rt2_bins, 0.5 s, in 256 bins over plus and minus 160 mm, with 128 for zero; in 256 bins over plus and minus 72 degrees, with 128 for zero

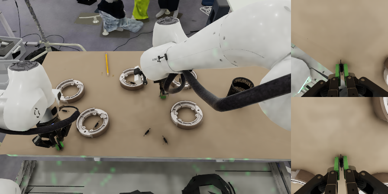R 490 -58 14, -1 0 -100, 100 8 -1, 6. L 250 325 16, -12 4 -99, 71 -69 -11, 6. Camera -124 -6 705, 66 2 -75, 1 -100 -2

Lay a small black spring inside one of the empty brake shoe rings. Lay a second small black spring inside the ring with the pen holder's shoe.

0 107 110 157 128 128 135 255 139 118 157 125 126 106 255
